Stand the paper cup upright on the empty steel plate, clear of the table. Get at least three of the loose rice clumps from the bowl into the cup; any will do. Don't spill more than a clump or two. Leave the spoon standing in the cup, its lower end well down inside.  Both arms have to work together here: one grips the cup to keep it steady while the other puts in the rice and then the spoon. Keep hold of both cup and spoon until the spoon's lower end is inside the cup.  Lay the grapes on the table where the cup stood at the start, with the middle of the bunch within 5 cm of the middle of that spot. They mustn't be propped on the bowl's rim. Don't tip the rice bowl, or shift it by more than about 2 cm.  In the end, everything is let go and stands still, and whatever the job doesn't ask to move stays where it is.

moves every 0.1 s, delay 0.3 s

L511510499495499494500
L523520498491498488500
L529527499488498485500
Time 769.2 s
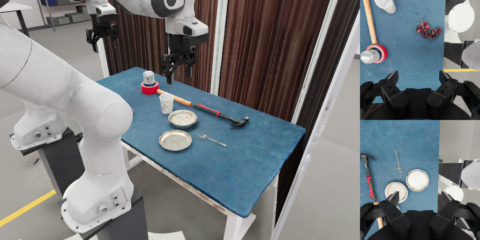C533 R502586439500600499432499427085e420502354 L416587526500600500431500428085e332501444

L528526498489498486500
L528522497489498485500
L527523498489498485500
L527524499488498485500
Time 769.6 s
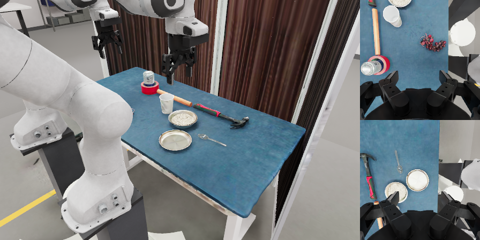C533 R502586439500600499432499427085e420502354 L424595525516598487433501426085e335498451

L528524499489498485500
L529523499489498485500
L529522499489498485500
L529522500489498485500
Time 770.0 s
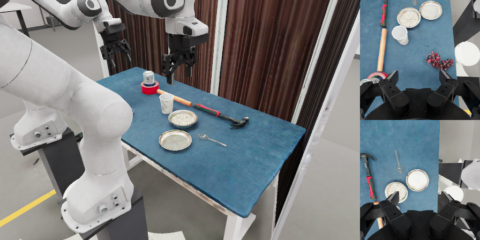C533 R502586439500600499432499427085e420502354 L435605524537589472436502423085e341495463

L529523500489498485500
L528523499489498485500
L528523501489498485500
L528523501489498485500
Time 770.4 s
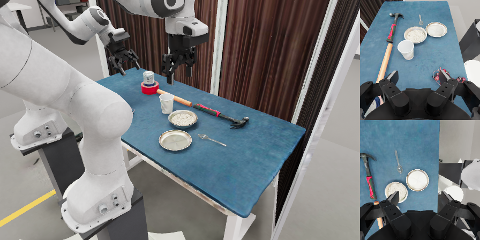C533 R502586439500600499432499427085e420502354 L446614523555573460439503421085e354494476

L528523501489498486500
L517514501494499492500
L515511501495499492500
L516507500494498491500
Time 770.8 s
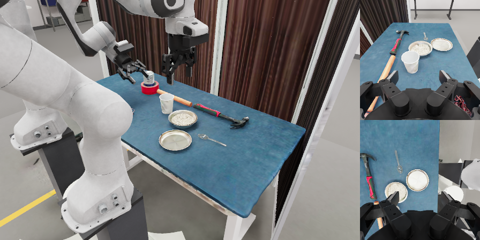C533 R502586439500600499432499427085e420502354 L457623521570552451442501419085e374497486

L516516500493498491500
L510514501497500496500
L510504502497500495500
L508502502497499495500
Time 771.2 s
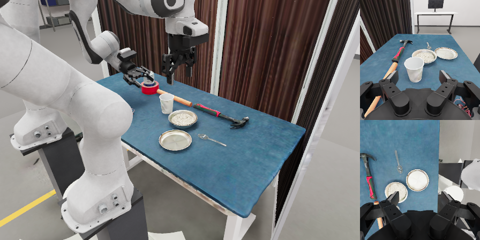C533 R502586439500600499432499427085e420502354 L464628521577538448444501417085e387503493

L508509500496499495500
L508509499497499497500
L508504501498499497500
L506504502498499497500
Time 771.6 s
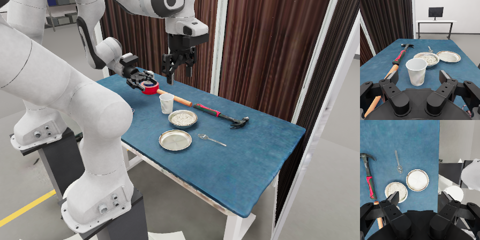C533 R502586439500600499432499427085e420502354 L467631521579531447444500417085e394508498

L505506501497500496500
L506507500498500496500
L504504501
L502500500
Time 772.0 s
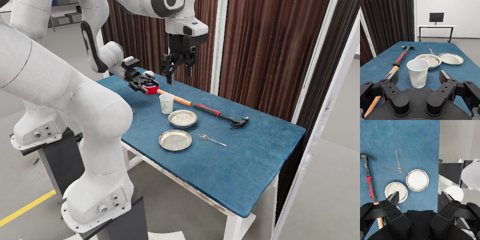C533 R502586439500600499432499427085e420502354 L470633521581525447445500416085e397512500

L501499501
hold
hold
hold
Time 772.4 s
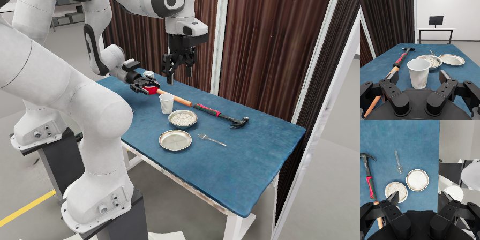C533 R502586439500600499432499427085e420502354 L471635521582522447445500416085e400515502

L508507495
L517513490
L523518486
L522518487
L520515489
L520515489
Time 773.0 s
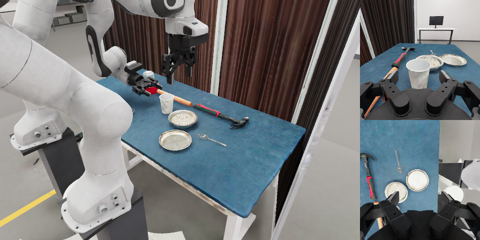C533 R502586439500600499432499427085e420502354 L475638518582522447445500416085e402516502

L518512490
L515508492
L508503496500500500493
L505502497500500500493
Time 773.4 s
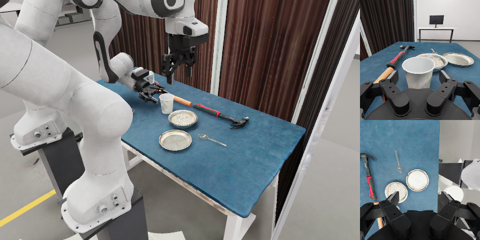C533 R502586439500600499432499427085e420502354 L484644513582522447445500416085e407520502

L503502499500500501460
L502502499500500501460
L501501500500500500460
L500501500500500500460
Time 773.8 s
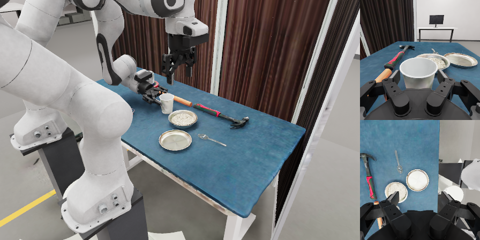C533 R502586439500600499432499427085e420502354 L487645511582522447445500416076e409522501

L500501500500500500460
L500500500500500500460
L500477500500500500460
L500453500
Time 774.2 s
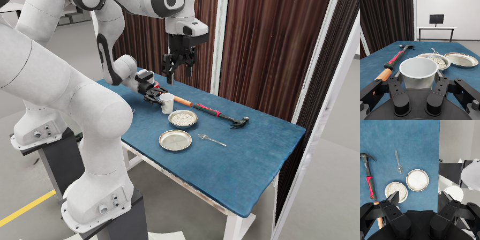C533 R502586439500600499432499427085e420502354 L487645511581523447445500416063e409521500

L499461499
L497489498
L498512497
L501505500
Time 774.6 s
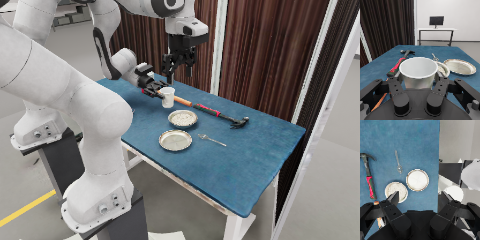C533 R502586439500600499432499427085e420502354 L488633511582522447445500416063e404516498

L502496502
hold
L497503498
L498503498
